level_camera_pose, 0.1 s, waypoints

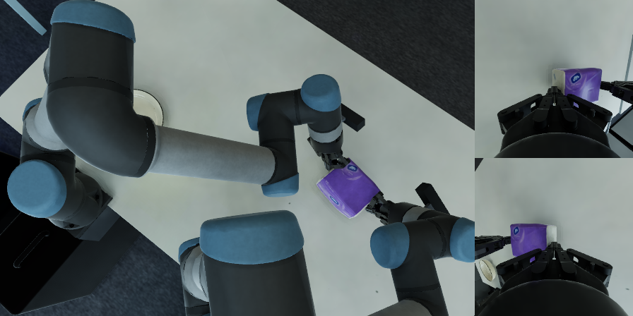R 338 976 114, -27 91 31, 59 41 -69, 1. L 241 983 229, 26 91 -31, 60 -40 -69, 1. Camera 1059, 0 97 24, 100 0 0
R584744279473591531559541431001 L560746307526591469560460431001

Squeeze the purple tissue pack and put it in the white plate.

R584734279473591532559541431000 L561734306527591468559458431000
